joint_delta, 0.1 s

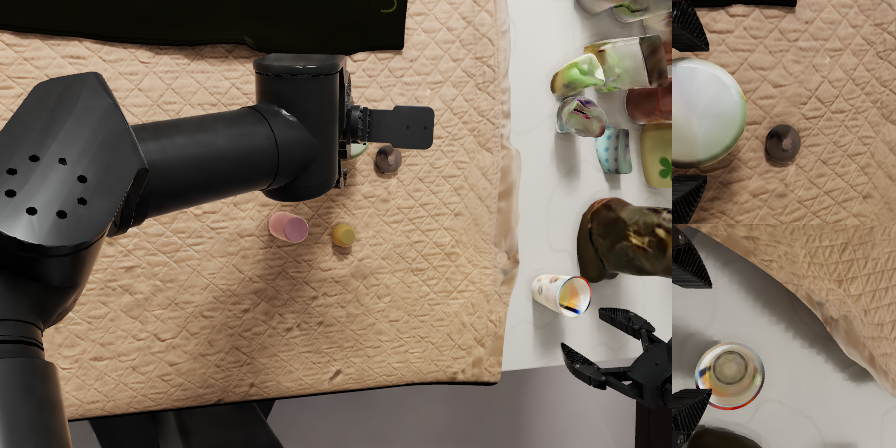R joints 60 -22 -49 -104 6 8 66, 53 -542 109, 28 22 -93, 57 -82 -2, 87. L joints -60 11 -101 -78 42 38 -15, 355 -131 39, 1 -48 -88, -100 0 -1, 103. Camera 301 205 870, -9 -37 -92, 4 -93 37

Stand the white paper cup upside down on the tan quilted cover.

R453507518386533785473499 L490517504467509517505502
